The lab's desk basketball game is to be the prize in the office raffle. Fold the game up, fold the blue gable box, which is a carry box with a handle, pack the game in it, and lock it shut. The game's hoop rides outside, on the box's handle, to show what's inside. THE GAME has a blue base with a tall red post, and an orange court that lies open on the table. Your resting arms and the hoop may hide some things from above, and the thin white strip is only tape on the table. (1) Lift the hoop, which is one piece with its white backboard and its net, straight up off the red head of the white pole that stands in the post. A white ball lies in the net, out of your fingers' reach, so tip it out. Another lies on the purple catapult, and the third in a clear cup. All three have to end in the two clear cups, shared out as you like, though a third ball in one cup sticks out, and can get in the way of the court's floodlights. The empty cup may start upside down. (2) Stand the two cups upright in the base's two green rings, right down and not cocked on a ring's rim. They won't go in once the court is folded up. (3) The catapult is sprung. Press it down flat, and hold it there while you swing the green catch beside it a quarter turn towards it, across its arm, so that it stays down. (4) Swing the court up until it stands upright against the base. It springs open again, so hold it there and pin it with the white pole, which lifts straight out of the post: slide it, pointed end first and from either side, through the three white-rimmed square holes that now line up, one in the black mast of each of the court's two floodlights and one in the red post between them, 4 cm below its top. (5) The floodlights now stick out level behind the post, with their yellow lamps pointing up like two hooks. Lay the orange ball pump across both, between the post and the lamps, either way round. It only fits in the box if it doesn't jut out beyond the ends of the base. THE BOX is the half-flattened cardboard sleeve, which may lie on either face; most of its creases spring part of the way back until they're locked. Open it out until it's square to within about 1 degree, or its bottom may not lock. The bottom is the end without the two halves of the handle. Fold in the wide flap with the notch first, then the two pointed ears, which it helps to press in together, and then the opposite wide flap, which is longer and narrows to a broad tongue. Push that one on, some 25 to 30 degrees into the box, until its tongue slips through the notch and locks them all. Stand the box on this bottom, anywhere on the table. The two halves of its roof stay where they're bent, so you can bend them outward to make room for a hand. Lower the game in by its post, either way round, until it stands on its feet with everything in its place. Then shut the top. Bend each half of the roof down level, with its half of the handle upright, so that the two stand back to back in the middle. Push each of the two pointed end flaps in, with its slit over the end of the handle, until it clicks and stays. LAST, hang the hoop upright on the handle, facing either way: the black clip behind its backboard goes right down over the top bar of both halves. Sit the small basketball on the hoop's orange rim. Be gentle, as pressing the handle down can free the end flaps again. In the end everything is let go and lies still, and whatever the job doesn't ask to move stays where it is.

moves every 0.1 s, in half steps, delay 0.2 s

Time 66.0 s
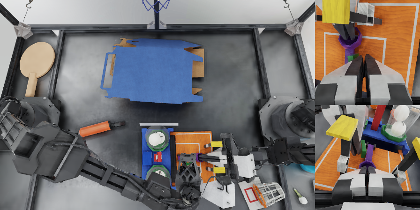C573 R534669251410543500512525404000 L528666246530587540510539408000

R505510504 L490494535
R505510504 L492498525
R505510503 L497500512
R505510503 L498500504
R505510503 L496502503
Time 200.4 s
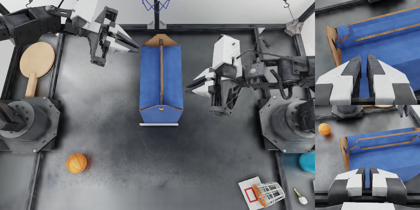C573 R516616291427566515478498402006 L481617329593536488481515403006

R505490431511530501494 L493486577507512459494
R503486412511532501494 L491484596509514449494
R498480441512518503500 L491482569506508465500
R493478479508506506500 L494480535503502481500
R489478508505502507500 L500480509500500491500
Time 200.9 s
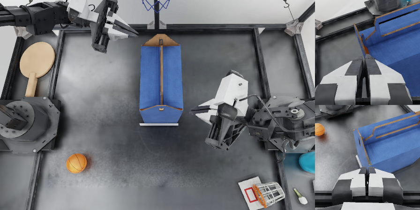C573 R519618276433568531460502408000 L479619343597515481478524406000

R488480510504502506500 L501482503501500494500
R489480508502502505500 L501484503
R489480508501502507500 L501484503
R493486505 L502488501
R496492505 L500492500
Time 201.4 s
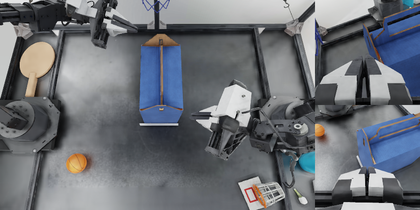C573 R518616276433566533459503409000 L479618344597512481479525406000

R499494502 L500494500
R500496500 L498496499
L500496500
L500496500
hold
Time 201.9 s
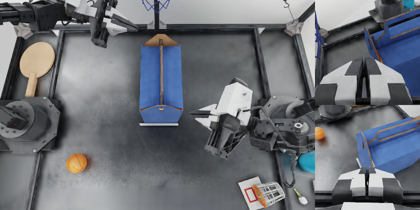C573 R518616277432565533459503409000 L479617344598511481479525406000

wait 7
R469516505 L531516495
R438530512 L563532491
R426530519 L575540483
R431524522 L572538480
R456512516 L544526488
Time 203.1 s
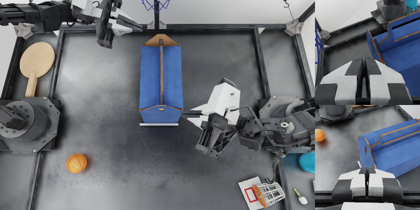C573 R508619279432565533458502409000 L488620342598510481479526406000

R476506513 L524516492
R490502515 L511512487
R495502520 L506510483
R497502525 L503512475
R499504524 L502512470
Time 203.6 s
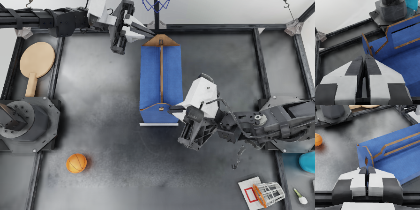C573 R504620282431565533458502409000 L493621340598510482479526406000

R502506523 L501510471
R503508521 L500510473
R506510514 L501510480
R507508508 L500508487
R510510507 L499506488
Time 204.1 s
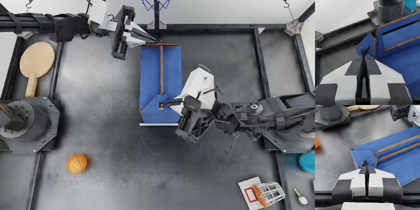C573 R503620286431564532459501409000 L493622336598510482480526406000

R510510507 L498506490
R513508486 L495504511
R516502468 L491498531
R519500465 L488496534
R518498464 L484498537
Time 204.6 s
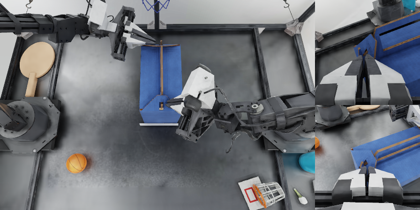C573 R504620285432565534457502410000 L493622336598510481478526406000

R535490475 L468496529
R552490481 L453492524
R574484481 L427482522
R589480481 L411474519
R563490484 L436482513
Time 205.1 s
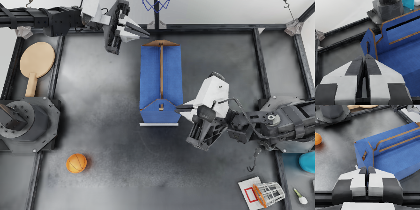C573 R512617281432564534457502410000 L485620341597511480478526406000

R532500489 L467492508
R511512492 L490502502
R506512492503498495500 L495504502
R504510491 L496504503
R503510490 L496504503
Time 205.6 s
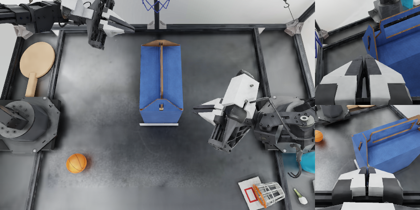C573 R519614280431564534457502410000 L477617342598511481479527406000

R501508494 L499504502
R502508496 L498502504
R501506498
hold
hold
